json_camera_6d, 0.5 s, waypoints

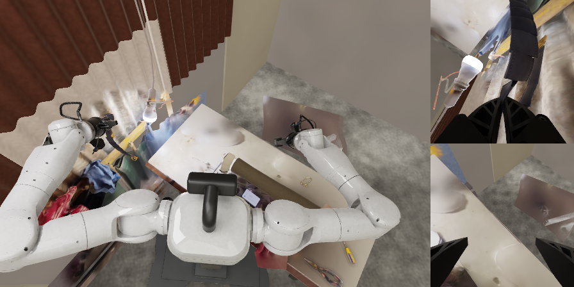R 336 -13 1215, -11 -7 99, 98 -15 10, 89. L -420 -86 1026, 11 -27 96, -97 18 16, 7. Camera 1274, 1 -47 -88
{"right": {"position": [0.336, -0.013, 1.215], "rotation": [-0.140, -0.987, -0.082, 0.984, -0.148, 0.099], "gripper": 0.089}, "left": {"position": [-0.420, -0.086, 1.026], "rotation": [0.212, 0.948, 0.239, -0.971, 0.177, 0.162], "gripper": 0.007}}

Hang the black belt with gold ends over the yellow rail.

{"right": {"position": [0.336, -0.013, 1.215], "rotation": [-0.140, -0.987, -0.082, 0.984, -0.148, 0.099], "gripper": 0.089}, "left": {"position": [-0.417, -0.063, 1.074], "rotation": [0.212, 0.946, 0.244, -0.970, 0.175, 0.167], "gripper": 0.000}}
